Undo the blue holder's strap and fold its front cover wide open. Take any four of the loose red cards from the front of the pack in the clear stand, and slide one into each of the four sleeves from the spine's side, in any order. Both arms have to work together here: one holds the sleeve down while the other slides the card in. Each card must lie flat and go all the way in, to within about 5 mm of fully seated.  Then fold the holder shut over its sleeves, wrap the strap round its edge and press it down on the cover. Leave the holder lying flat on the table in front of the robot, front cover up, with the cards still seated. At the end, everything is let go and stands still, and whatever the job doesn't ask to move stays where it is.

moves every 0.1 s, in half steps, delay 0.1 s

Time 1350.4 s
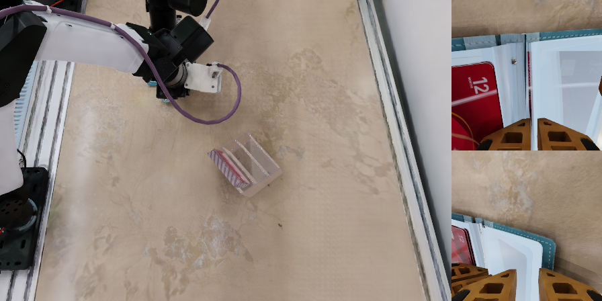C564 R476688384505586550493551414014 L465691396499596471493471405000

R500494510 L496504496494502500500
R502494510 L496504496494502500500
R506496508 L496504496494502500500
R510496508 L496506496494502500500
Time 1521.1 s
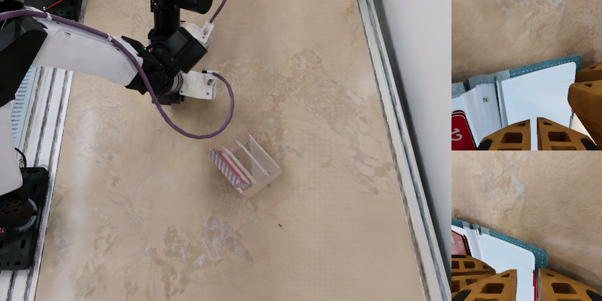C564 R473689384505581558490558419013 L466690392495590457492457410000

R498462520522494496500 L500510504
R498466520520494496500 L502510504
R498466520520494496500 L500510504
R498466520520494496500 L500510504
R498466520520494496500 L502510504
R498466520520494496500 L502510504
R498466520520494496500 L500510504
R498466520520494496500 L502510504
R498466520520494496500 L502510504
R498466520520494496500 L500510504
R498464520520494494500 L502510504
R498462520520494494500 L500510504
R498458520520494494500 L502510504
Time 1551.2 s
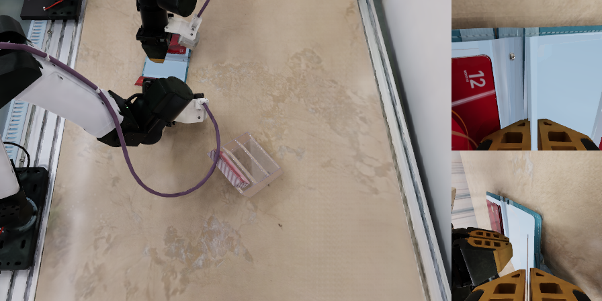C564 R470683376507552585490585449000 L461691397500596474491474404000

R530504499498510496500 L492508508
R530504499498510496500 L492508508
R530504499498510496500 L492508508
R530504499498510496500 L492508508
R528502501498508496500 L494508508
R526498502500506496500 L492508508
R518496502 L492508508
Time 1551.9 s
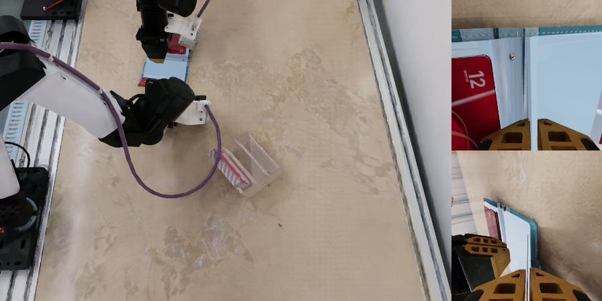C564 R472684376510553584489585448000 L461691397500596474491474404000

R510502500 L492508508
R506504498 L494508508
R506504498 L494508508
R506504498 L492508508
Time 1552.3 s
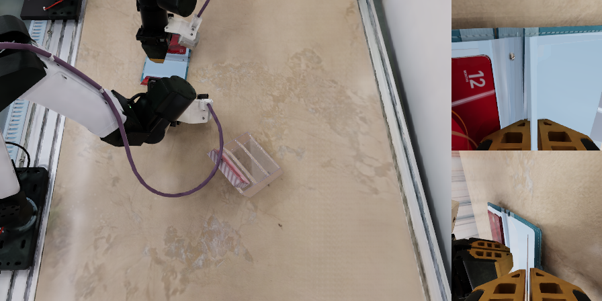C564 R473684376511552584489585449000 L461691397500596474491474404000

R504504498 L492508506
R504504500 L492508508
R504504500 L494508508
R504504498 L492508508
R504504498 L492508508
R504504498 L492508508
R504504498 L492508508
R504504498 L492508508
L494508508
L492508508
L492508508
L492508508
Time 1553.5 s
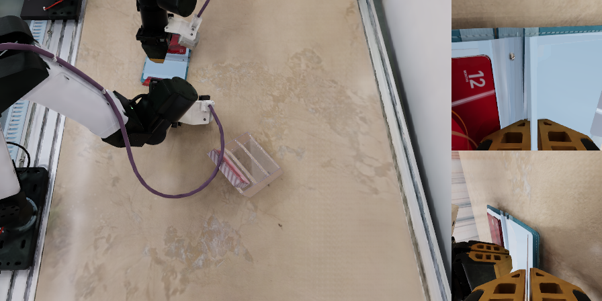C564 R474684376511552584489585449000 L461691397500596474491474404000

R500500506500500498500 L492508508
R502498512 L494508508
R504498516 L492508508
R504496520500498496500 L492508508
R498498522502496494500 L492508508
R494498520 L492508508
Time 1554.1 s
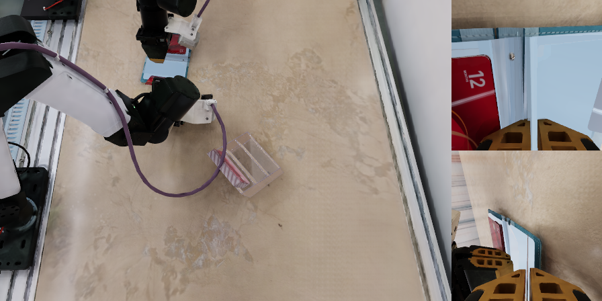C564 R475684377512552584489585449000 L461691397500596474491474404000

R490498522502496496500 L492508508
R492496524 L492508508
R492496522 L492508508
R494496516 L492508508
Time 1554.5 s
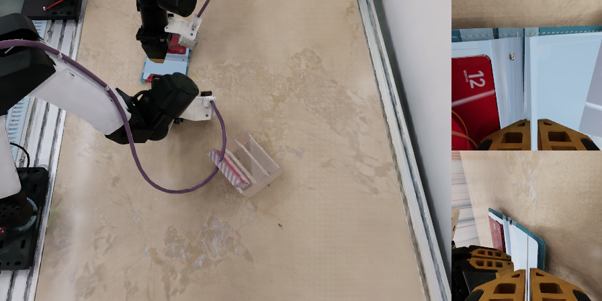C564 R475684379512552584490585449000 L461691397500596474491474404000

R496494512 L492508508
R492494510502496498500 L492508508
R488496508502494498500 L494508508
R488496508502494498500 L492508508
R488496508 L494508508
R488496508 L492508508
R488496508 L492508508
R488496508 L492508508
R490496506 L492508508
R492496504 L492508508
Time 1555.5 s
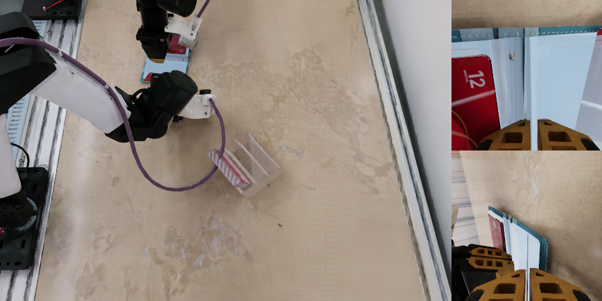C564 R474684380511552585491585449000 L461691397500596474491474404000

R494496502 L492508508
R494496502 L494508508
R494496502 L492508508
R494496502 L492508508
R494496502 L492508508
R494496502 L492508508
R496496500 L492508508
R496498500 L492508508
R496498500 L492508508
R496498500 L492508508
R496498500 L492508508
R496498500 L492508508
R496498500 L492508508
R496498498 L492508508
L492508508
L492508508
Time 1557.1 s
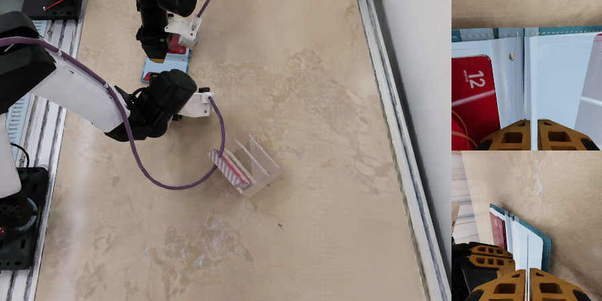C564 R473684380511552585492586449000 L461691397500596474491474404000

L492508508
L492508508
L494508508
L492508508
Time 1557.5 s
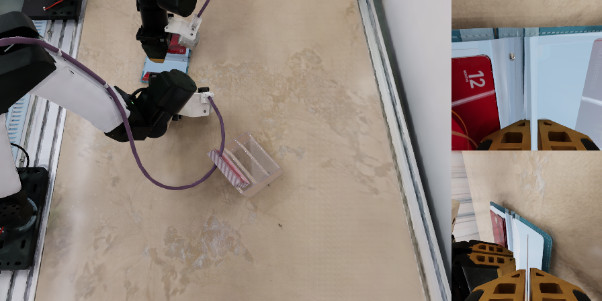C564 R473684380510551585492586449000 L461691397500596474491474404000

L492508508
L492508508
L492508508
R504500498 L494492508502502504500
R504500498 L494478508502504504500
R504500498 L494466506498504504500
R504500498 L492452504498504504500
L490440508494504504500
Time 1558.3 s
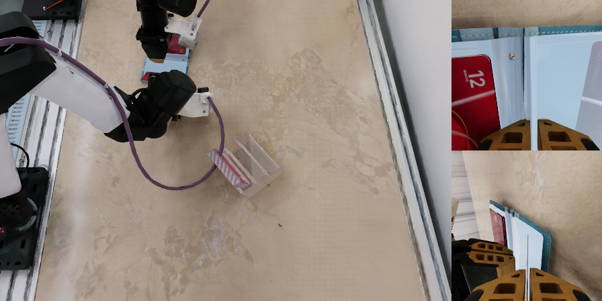C564 R473684380509551585492586449000 L461691397500597474491474404000

R504500498 L492426508492504504500
R504498498 L500430502488504500500
L506438494488504498500
L510452490488502496500
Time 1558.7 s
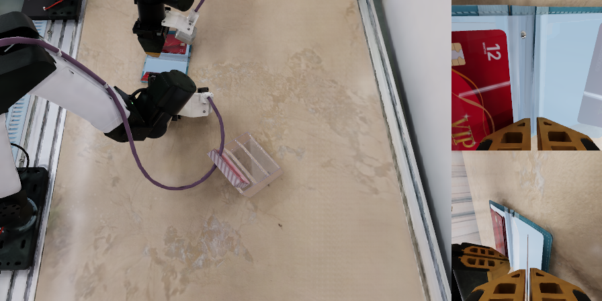C564 R473684380509551585492586449000 L458688400496597476492475403000

L512458488490502494500
L514458488490502494500
L514458488490502494500
L514458488490502494500
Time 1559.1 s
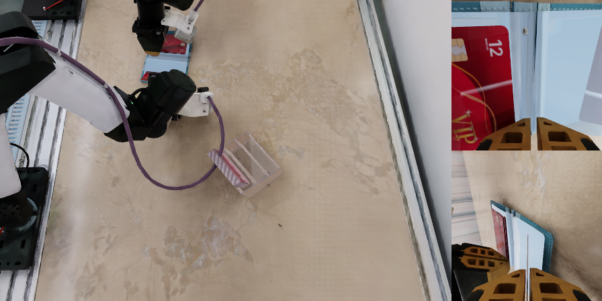C564 R473684380509551586492586450000 L458688400496597476492476403000

L514458488490502494500
L514458488490502494500
L512460488490502494500
L508470492492502496500
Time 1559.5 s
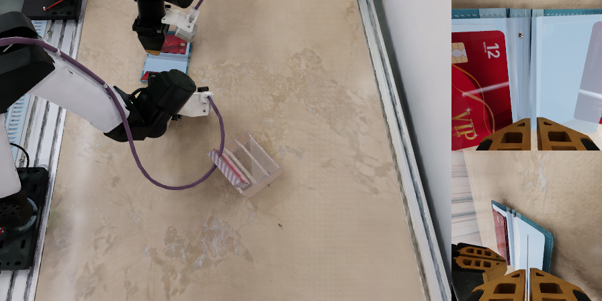C564 R473684380509551586493586450000 L459686399497597474491474404000

L500484496
L498496498
L498496498
L500496498
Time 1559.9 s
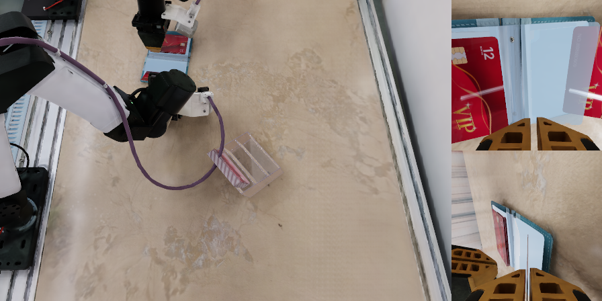C564 R473684380510551585493586449000 L460683399499596473490473404000

L500496498
L500496496
L500496498
L500496498
L500496498
L500496498
L500496498
L500496498
L502496498
L502496498
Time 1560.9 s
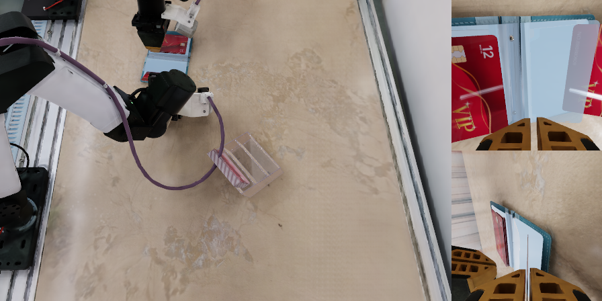C564 R473684380510551585492586449000 L460683399498596472490472404000

L502496498
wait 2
L502488520486502500500
L501480542472504499500
R496488506500498504500 L491482566464504503500
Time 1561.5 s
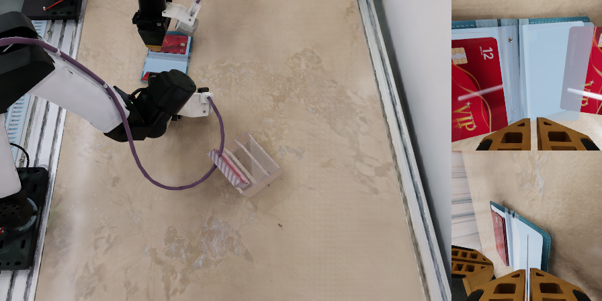C564 R473684380510551585492586449000 L461681400499595469490469406000

R492474512502496506500 L475494574462508509500
R498466516500498506500 L471508565460512513500
R506462522500500502500 L471514561458512513500
R505466528 L475508558454512511500
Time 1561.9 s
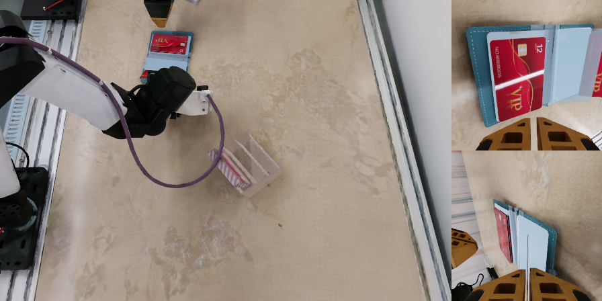C564 R473681380509552585491585449000 L463678414499588452494452413000

R503472532 L479504556452512509500
R503484536 L475508530464514509500
R505490538498500506500 L470512503476514510500
R511488544500502502500 L474510486486514506500
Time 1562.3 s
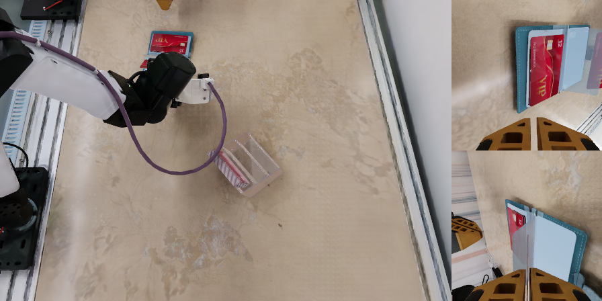C564 R473677385508552585492585448000 L463677425499578437494437423000

R515490548502502500500 L478512486492508506500
R511504548 L480514488496506508500
R511516546 L480516490496504510500
R513526546 L480514490496504510500
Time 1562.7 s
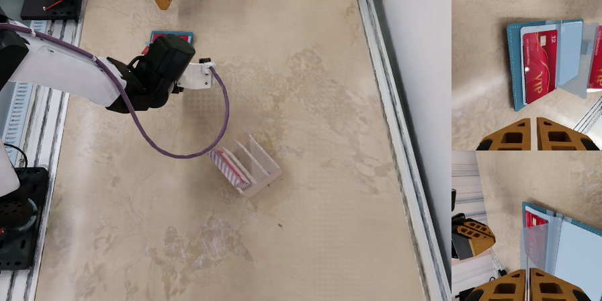C564 R474674391508551586493586449000 L463677424498576435490435425000

R513528546 L480514490496502510500
R515526546 L480516490496502510500
R515524542 L480514490496502510500
R515522536 L480516490496502510500
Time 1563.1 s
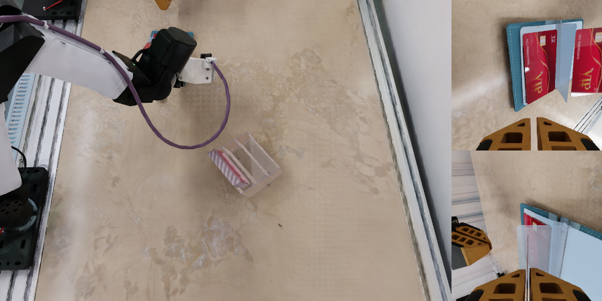C564 R474677396507552585491585448000 L463677424498576435490435425000

R515520532 L480514490496502510500
R513520530 L480514490496502510500
R513520532 L480516490496502510500
R511520530 L480516490496502510500
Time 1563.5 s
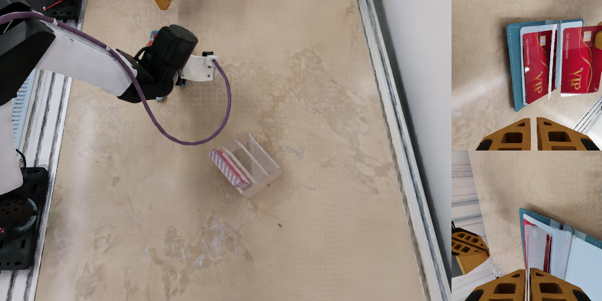C564 R474678399508553585491585448000 L463677424498576435490435425000

R510518524 L480514490496502510500
R510514520 L480514490496502510500
R506514514 L480516490496502510500
R502516512502498500500 L480516490496502510500
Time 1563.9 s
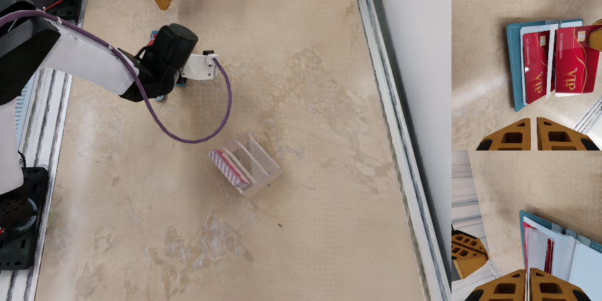C564 R475679400508552585491585448000 L463677424498576435490435425000

R502516512 L480514490496502510500
R500516512 L480514490496502510500
R502516512 L480516490496502510500
R502518510 L480516490496502510500
R502518512 L480516490496502510500
R502518512 L480514490496502510500
R502518512 L480516490496502510500
R502518512 L480516492498502510500
R502516510 L480516492498502510500
R502514510 L480516492498502510500
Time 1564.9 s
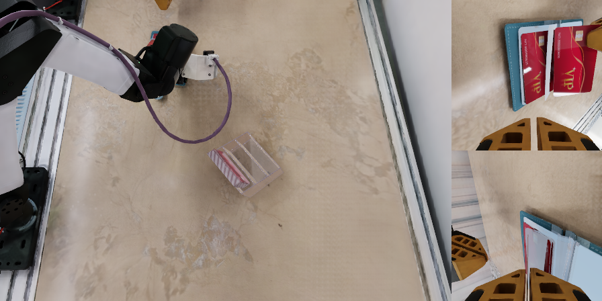C564 R475680400508552585491585449000 L463676424498576435490435425000

R502508508 L480516492498502510500
R502508506 L480516492498502510500
R502508506 L480516492498502510500
R502506506 L482514492498502510500
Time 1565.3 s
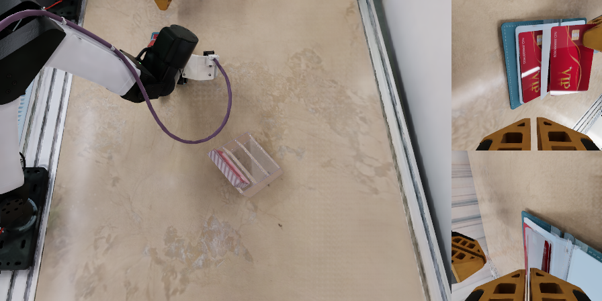C564 R475680401508552585491585449000 L462677424497576435490435425000

R502506506 L488510494498502508500
R502506506 L494506498
R502506506 L496502498
R502506504 L496502498
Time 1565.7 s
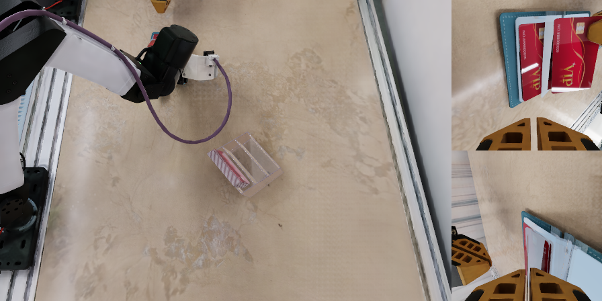C564 R475680401508552585492585449000 L461678423495575434491434425000

R502506504 L496502500
R500504502 L496502500
L496502500
L496502500
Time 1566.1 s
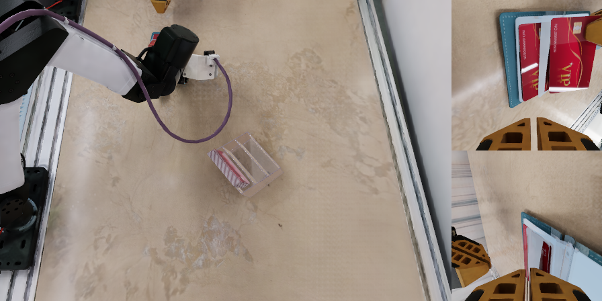C564 R475681401508552585492585449000 L461678423494575434491434426000

L496502500
hold
hold
hold
hold
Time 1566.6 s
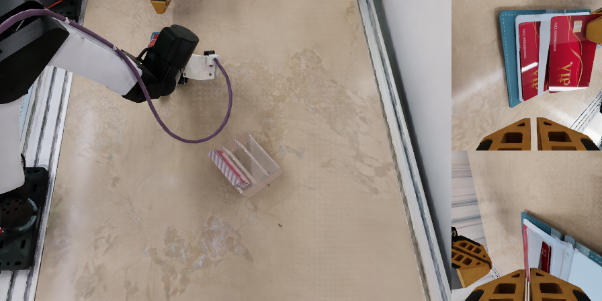C564 R475681401508552585491586449000 L461678423494575434491434426000

hold
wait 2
R506502508
R508504516500502498500
R508504516
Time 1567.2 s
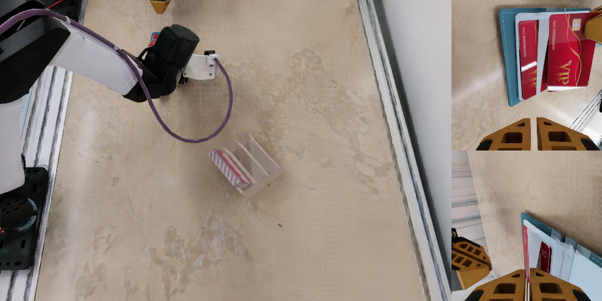C564 R475681402508552585491586449000 L460678423493575434492434426000

R504502516
R506498516
R506498512
R506500512500502500500
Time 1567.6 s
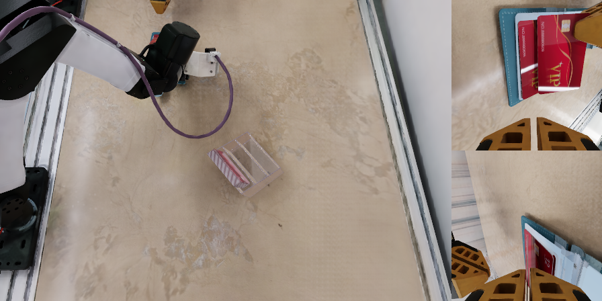C564 R475682405507552585491585449000 L460678423493575434492434426000

R504502514498502502500
R504502512
R502502506
R500504498
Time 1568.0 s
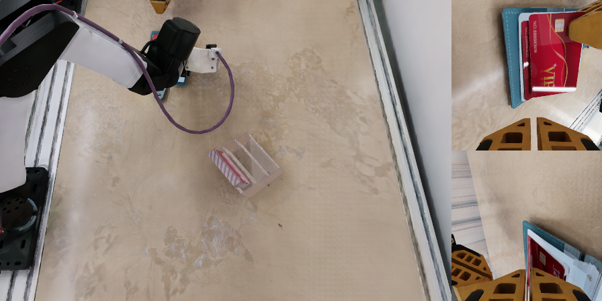C564 R476682407507551585491586449000 L460678423493575434492434426000

R500502496498500502500
R498498496500500500500
R498498496
R498498496
R498498496
R498500496
R498500496
R498498496
R498498496
R498498496
R498500496
R498500496
R498500496
R498500496
R498500496
R498500496
R498500496
R498500496
R498500496
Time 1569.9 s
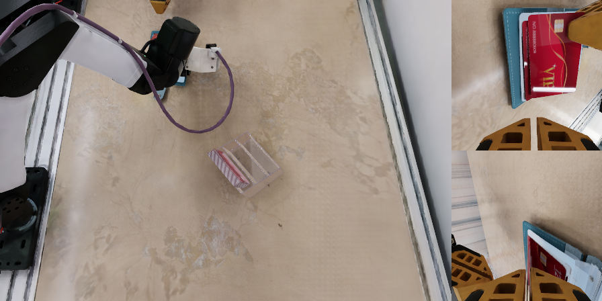C564 R476682407508552585491586449000 L460678423493575434492434426000

R500498496
R502496498
R502494500
R502494500
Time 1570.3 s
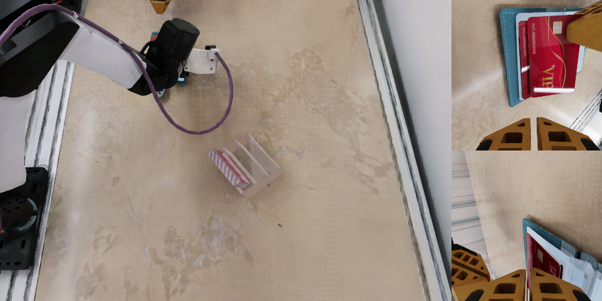C564 R475683407507552585491585449000 L460678423493575434492434426000

R502494500
R502494500
R502494500
R502494500
R498490488500498500500
R492488478
R493484468 L500504492
R495480462502496496500 L500508486498498502500
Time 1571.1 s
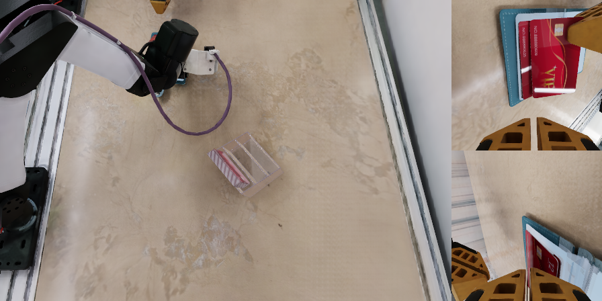C564 R474683406507552585490585448000 L460678423493575434492434426000

R499482458504496496500 L503514470
R497484458504494496500 L507520460
R495486470504492496500 L511516464
R494484486504492496500 L517516468498496496500
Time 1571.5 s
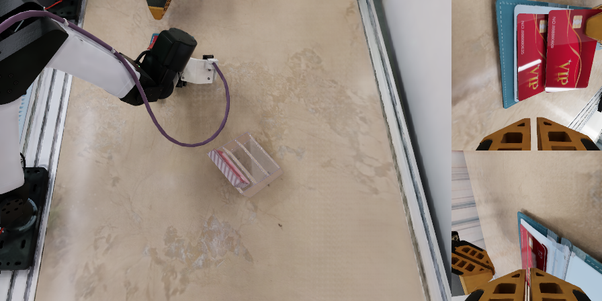C564 R475682399509553585489585448000 L459680419491574434493433426000

R494486496504492496500 L517514472498496494500
R494488498504492496500 L515516472498496494500
R494486498504492496500 L512512478498498494500
R494488498504494498500 L514512482498496494500
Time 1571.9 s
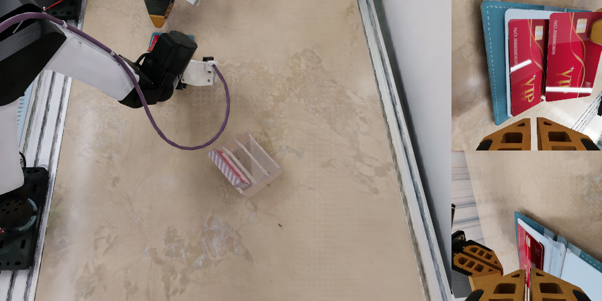C564 R475682398509552585490585448000 L460682415491574434493433426000

R494492498502494498500 L514514484
R496494498 L512516484
R496494500502496500500 L512514484500498496500
R496494500 L512510488
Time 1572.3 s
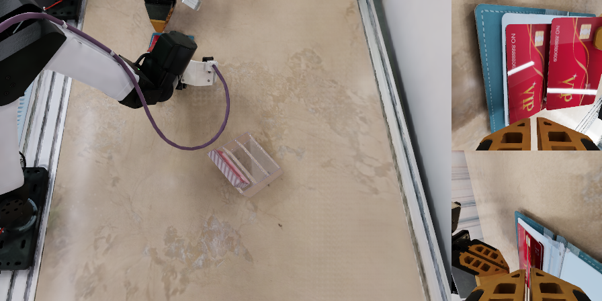C564 R475682398509552585490585448000 L460684413491574433494433426000

R496494498 L512506490
R496494500 L514500496500500492500
R496494500 L512498498502500492500
R496494500 L512498498502500492500
